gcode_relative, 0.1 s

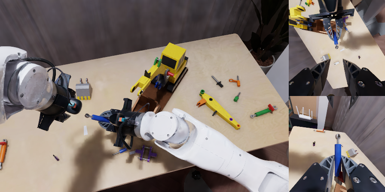R 433 117 160, 49 74 -46, 87 -37 33, 16. L 431 200 268, 27 -14 -95, -80 51 -30, 33. Camera 84 62 819, 52 -12 -84, -23 -97 0

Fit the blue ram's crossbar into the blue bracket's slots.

T1 G91 G1 X0.0 Y0.0 Z0.0 A0.0 B0.0 C0.0 S0.0
T2 G91 G1 X-1.3 Y0.3 Z-2.1 A-1.9 B-0.7 C-3.4 S34.5
